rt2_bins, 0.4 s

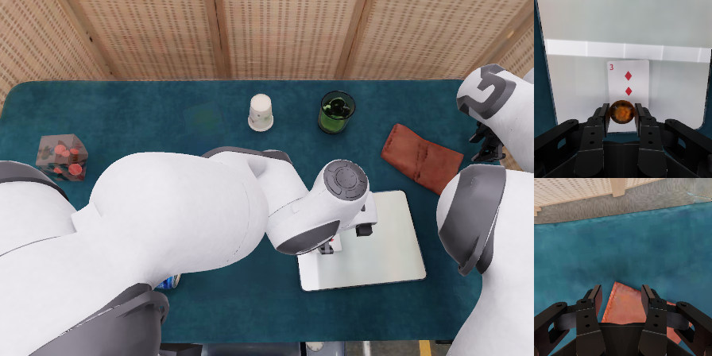R 627 -498 65, 0 0 -100, -100 0 0, 45. L 363 -111 63, 0 0 -100, -98 -18 0, 28. Camera 147 -22 891, 38 5 -92, 12 -99 -1

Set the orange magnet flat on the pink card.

0 128 128 128 128 128 128 119 126 119 106 127 128 132 255
